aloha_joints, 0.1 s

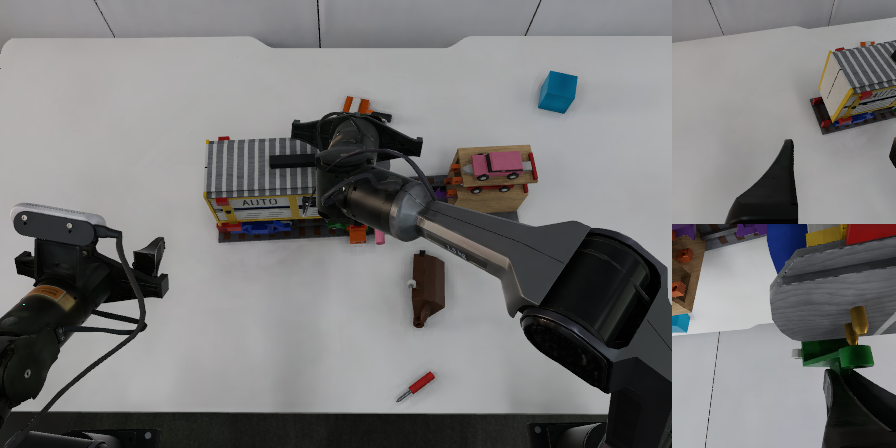R joints 50 118 -86 -62 51 -83, 428 -33 203, 76 -14 -64, 18 98 0, 7. L joints -9 46 -21 -7 18 8, 244 260 235, 75 -15 -64, -19 -98 1, 77. Camera 11 5 845, 38 0 -92, -2 -100 -1
[-0.156, 0.807, -0.360, -0.126, 0.319, 0.139, 0.78, 0.873, 2.055, -1.501, -1.086, 0.896, -1.453, 0.07]

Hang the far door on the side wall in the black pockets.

[-0.156, 0.807, -0.360, -0.126, 0.319, 0.139, 0.79, 0.870, 2.068, -1.495, -1.094, 0.889, -1.442, 0.00]
